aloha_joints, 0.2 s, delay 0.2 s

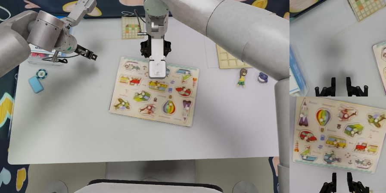R joints 100 0 -121 -51 21 -46 72, 462 -9 144, -15 -1 -99, -1 100 -1, 22. L joints -89 48 106 -86 -111 55 20, 504 226 83, 26 -13 -96, -43 -90 0, 22. Camera 135 13 839, 28 1 -96, 1 -100 -1
[-1.553, 0.841, 1.841, -1.494, -1.944, 0.963, 0.351, 0.31, 1.739, -0.007, -2.109, -0.899, 0.373, -0.802, 1.264, 0.31]

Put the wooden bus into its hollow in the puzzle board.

[-1.553, 0.841, 1.841, -1.494, -1.944, 0.963, 0.351, 0.32, 1.755, -0.030, -2.142, -0.841, 0.424, -0.842, 1.264, 0.33]
